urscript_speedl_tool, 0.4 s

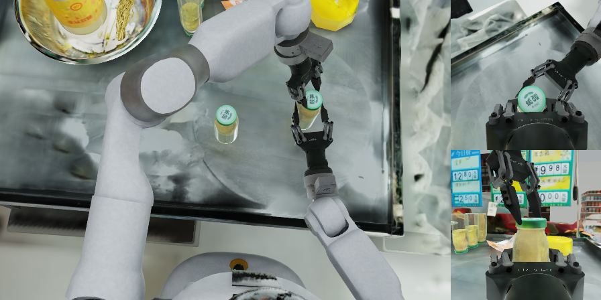R 213 1155 425, -9 0 100, 100 0 9, 61. L 211 1096 418, 34 91 -24, -59 1 -81, 50. Camera 1263, 0 97 25, 100 0 0

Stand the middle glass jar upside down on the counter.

speedl(in_tool([0.001, -0.001, -0.001, 0.00, 0.00, 0.00]), a=5) # right
rq_move(204) # right
speedl(in_tool([0.002, 0.004, -0.012, 0.01, 0.01, -0.03]), a=5) # left
rq_move(50) # left
